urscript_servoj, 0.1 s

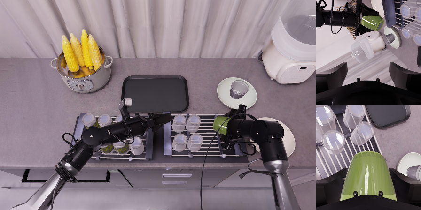R joints -2 77 -73 14 63 105, 324 -257 175, 47 20 -86, 85 -39 37, 71. L joints -30 81 -71 -75 36 18, 296 -20 291, 40 -89 -22, 34 37 -87, 83. Camera 10 -11 859, 51 1 -86, -1 -100 -1
servoj([-0.0285, 1.3372, -1.2676, 0.2453, 1.1064, 1.8392]) # right
rq_move(43) # right
servoj([-0.5262, 1.4195, -1.2444, -1.3135, 0.6370, 0.3058]) # left
rq_move(8) # left

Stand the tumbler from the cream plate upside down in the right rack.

servoj([-0.0227, 1.2974, -1.2264, 0.5132, 0.9833, 1.8655]) # right
rq_move(77) # right
servoj([-0.5512, 1.4363, -1.2652, -1.3454, 0.6080, 0.3310]) # left
rq_move(7) # left
